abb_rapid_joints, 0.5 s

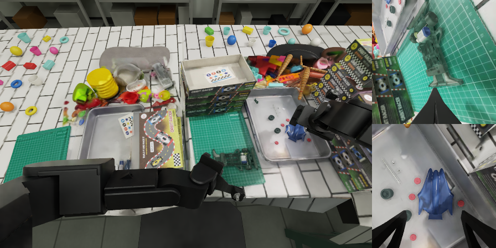R joints -31 56 60 -102 -96 -68 25, 495 -385 71, 33 -19 -93, -52 -85 -1, 75. L joints 27 -20 -89 105 -23 -17 -55, 368 -71 51, 55 -47 -69, -63 30 -71, 0. Torso joints 12. Base. Camera 220 23 579, 49 0 -87, 0 -100 -1
T_ROB_R: MoveAbsJ [-30.8,56.0,59.7,-102.4,-96.2,-68.1,25.2], vmax, fine, tool0;
T_ROB_R: g_MoveTo 74.7;
T_ROB_L: MoveAbsJ [26.9,-19.8,-88.5,105.0,-22.6,-16.8,-55.1], vmax, fine, tool0;
T_ROB_L: g_MoveTo 0.0;
Set_torso [12.2];
Set_base [0.0,0.0,0.0];

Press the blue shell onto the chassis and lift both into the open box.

T_ROB_R: MoveAbsJ [-29.8,55.0,59.7,-99.9,-96.0,-66.3,24.3], vmax, fine, tool0;
T_ROB_R: g_MoveTo 75.8;
T_ROB_L: MoveAbsJ [26.6,-19.4,-88.7,103.4,-23.2,-16.2,-54.2], vmax, fine, tool0;
Set_base [-0.1,0.0,0.0];
